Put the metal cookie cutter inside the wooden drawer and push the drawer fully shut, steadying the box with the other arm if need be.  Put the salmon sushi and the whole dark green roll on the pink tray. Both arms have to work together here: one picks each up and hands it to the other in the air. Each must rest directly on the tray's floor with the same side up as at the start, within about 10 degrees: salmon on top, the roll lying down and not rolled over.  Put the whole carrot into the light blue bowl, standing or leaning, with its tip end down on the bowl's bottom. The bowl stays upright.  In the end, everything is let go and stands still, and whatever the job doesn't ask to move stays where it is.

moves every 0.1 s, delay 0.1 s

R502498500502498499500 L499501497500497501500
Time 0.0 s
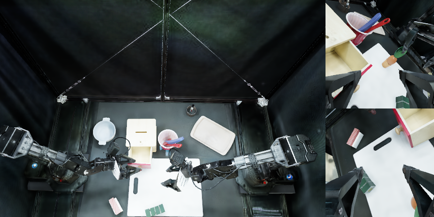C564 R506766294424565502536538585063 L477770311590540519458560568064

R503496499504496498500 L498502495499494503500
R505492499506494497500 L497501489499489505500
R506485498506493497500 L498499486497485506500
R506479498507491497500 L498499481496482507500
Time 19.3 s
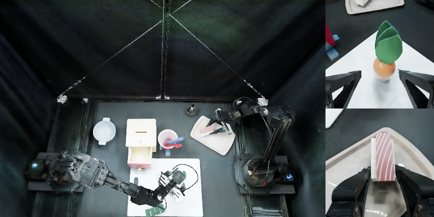C564 R570804362421555473466499594036 L526795301548571551429498571063

R501506502 L506501501
R501503502 L505498499
R501502502 L503498499
R501502502500501499516 L502498500500501499460
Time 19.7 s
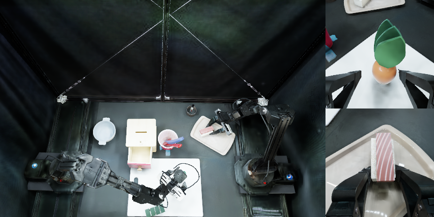C564 R570805362421555473466499594036 L527796302548571551429498571063

R501502501500501499516 L503497499500501499460
R501502501500501499512 L501499500500500500473
L501498500500500500485
L501498500500500499485
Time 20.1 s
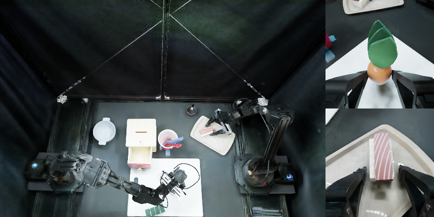C564 R570805363421555474467498595051 L528795301549571550430498571038

L501498500500500499485
hold
R502494500 L500491500
R504487500 L500481500
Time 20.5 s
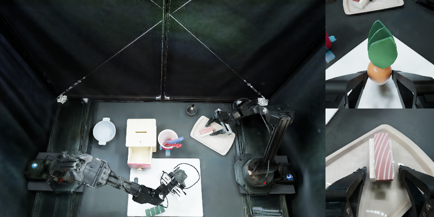C564 R570805362421556473467500595051 L527795302549571551430498571038

R506477502 L501473500
R506468504 L502466499
R504472503 L502474499
R503479503 L502482499
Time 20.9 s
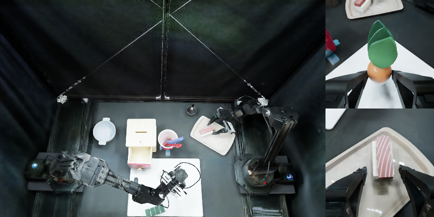C564 R572798363422556473467500594051 L527789302548571551429497571038

R502484503 L501489499
R502485505 L501491499
R501486505 L502490499
R500490505 L502490499
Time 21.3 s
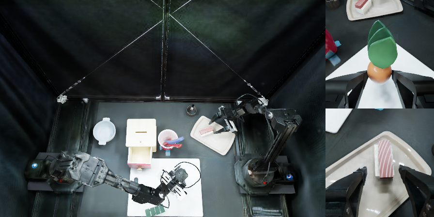C564 R573795362422556472467501594051 L528788302549571551429498571038

R499492505 L501492499
R499493505 L501496499
R499493505 L501498499
R499493505
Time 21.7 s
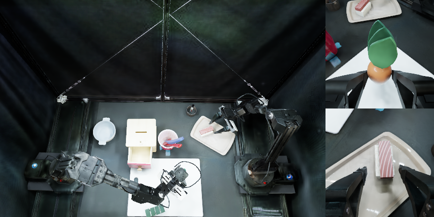C564 R573795362422556472467501594051 L528787301549571550429499571038

R499494505
R499496503
R499498502
hold
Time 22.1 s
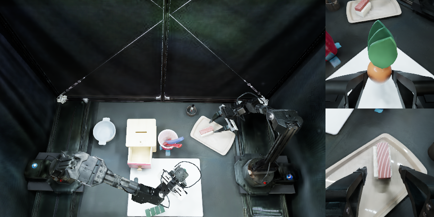C564 R573794363422556473467499594051 L528786301549571550430499571038

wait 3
R498498502498503499494 L493493505500497500490
R496496504496507497494 L486486510500495500490
R493494506494511495500 L477480515500493500490
R491494506494513494500 L470481519500492501490
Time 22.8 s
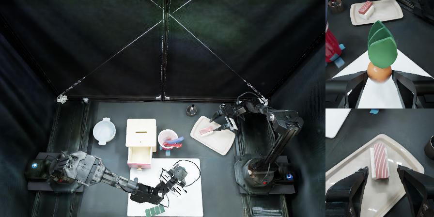C564 R572791366421558479478505597045 L524780304548570553426500567038

R491496502495510495500 L474487517500493501490
R490496501494511495500 L473490518500492502490
R490496501492513494500 L469489520500492502490
R491497499494510495500 L474492516500493502490
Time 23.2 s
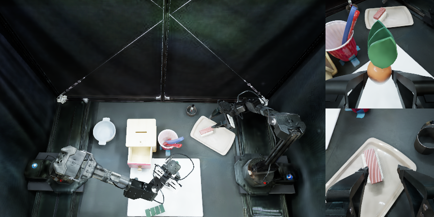C564 R569789369423562487493512599045 L516774308544570556422500562038

R491497499494511494500 L472494518500493502490
R490496501493514493500 L467495520500493502490
R491498499495510494500 L474497516501494502490
R491498499496510494500 L473497517501494502490
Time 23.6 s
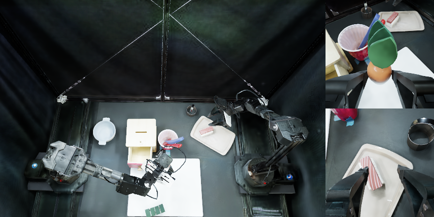C564 R566787371426567495509518598045 L508768314540570558417501556038

R490497501495514492500 L468498519500494502490
R492499499496510494500 L474499515500495502490
R492499499497510494500 L473500516500494502490
R491498501496513492500 L468501518501493503490
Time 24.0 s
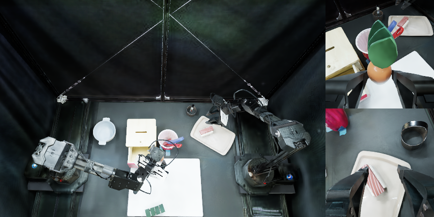C564 R563785373432573504529523593045 L499764319537570561414501551038

R489496503496517490500 L462500522501492503490
R487496504497517490500 L461500523500493503490
R488496507499517490500 L460502524500493503490
R488494509501517490500 L460503523501493503490
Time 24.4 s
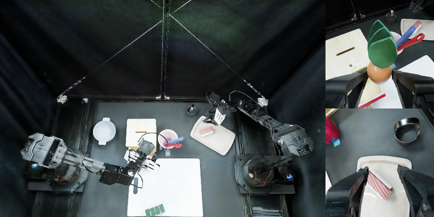C564 R560783374443581514554524581045 L486759326532571563410502544038

R488494509502517490500 L460505523501493503490
R487494510503517491500 L461507522501493503490
R487493511504515491500 L461508522501493503490
R487493511505515492500 L461510523501493504490
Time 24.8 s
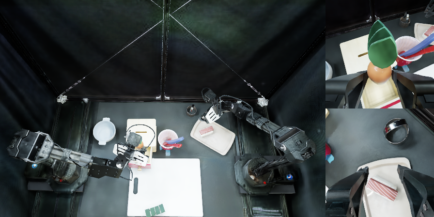C564 R557782377456587524573518566045 L475758332529570565408502538038

R488494511506515492500 L461511523501493504490
R488495510506514492500 L461513523501493504490
R488496511506514493500 L461514522500493504490
R488499511505515493500 L461515522500493504490
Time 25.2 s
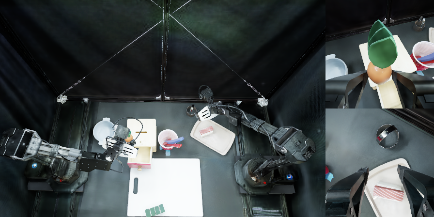C564 R553780380472589537589510544045 L461757341523570567405503530038

R487501511505516493500 L462518522500494505490
R488502510506516492500 L462520521501494505490
R487502510506515493500 L463523521501494505490
R487503510506516493500 L463524521501495505490
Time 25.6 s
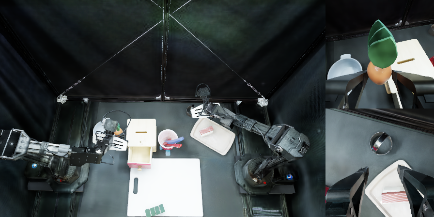C564 R551780383489588546598502519045 L449760348519570569403503523038

R488504510506517494500 L464525521500495505490
R488505509505517495500 L464527521500494505490
R488506509505517496500 L465530521500494506490
R489506510505516496500 L468531518500495506490
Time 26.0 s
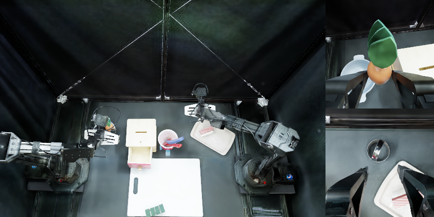C564 R549782387506586550600497493045 L438765355514570570401504516038

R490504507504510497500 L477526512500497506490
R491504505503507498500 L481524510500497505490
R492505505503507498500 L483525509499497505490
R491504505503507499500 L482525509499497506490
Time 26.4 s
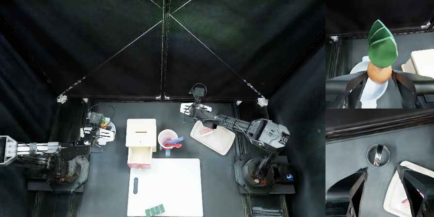C564 R548783388514585551598496480045 L433769358512570571401504513038

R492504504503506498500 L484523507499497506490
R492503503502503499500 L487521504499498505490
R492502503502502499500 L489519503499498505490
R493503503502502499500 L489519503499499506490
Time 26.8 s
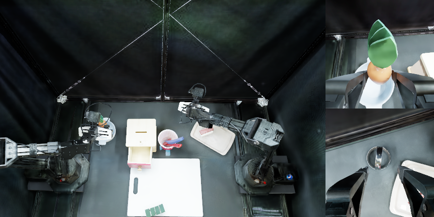C564 R547784389519584551596496471045 L430772361511569571401504511038

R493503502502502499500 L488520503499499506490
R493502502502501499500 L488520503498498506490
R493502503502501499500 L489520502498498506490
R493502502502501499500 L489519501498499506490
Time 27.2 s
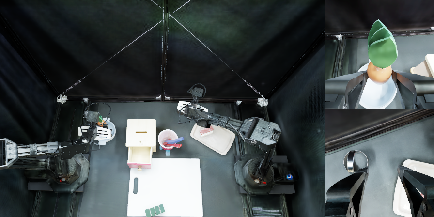C564 R547784390521584550594496467045 L428774362510569571401504510038

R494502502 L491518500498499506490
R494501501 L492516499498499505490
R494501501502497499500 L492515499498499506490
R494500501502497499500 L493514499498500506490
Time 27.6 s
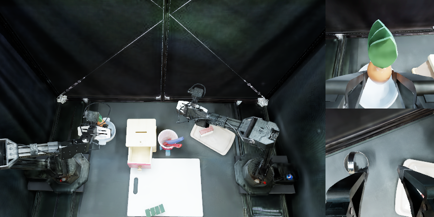C564 R546785390523583550593496465045 L428774362510569571401504510038

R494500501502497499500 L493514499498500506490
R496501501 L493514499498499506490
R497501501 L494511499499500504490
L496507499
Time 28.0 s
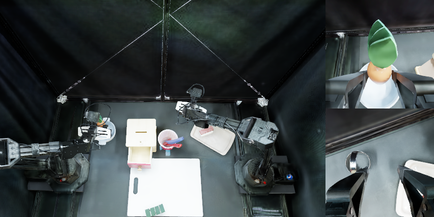C564 R545785390522582552594496467045 L427777362507571570400500509038

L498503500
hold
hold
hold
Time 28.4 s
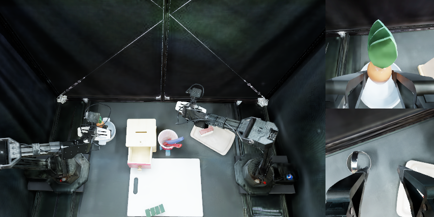C564 R545785390522582552594496467045 L426778362506571570400499509038

hold
R494498501499501500500 L500507500
R488496502499502500500 L501514500
R480495504500503500500 L501522500
R474496505500503500500 L500528500
R474501506 L499530500
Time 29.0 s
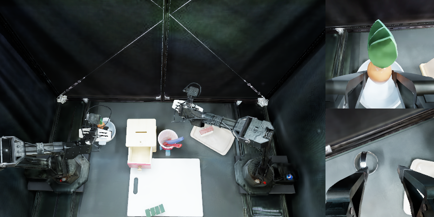C564 R537784392523582552593497463045 L426786362506571570400500508038

R478505507 L500528501
R488512511 L500522501
R496517513 L500516500
R502517514 L499510500
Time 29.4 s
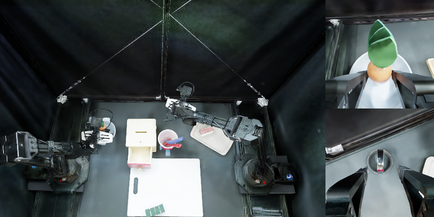C564 R532788394523583551593496464045 L426793362506571570400500509038

R505515515 L499506500
R506510513 L499503500
R505506510 L498501500
R504502506500501500460 L498500500500499501514
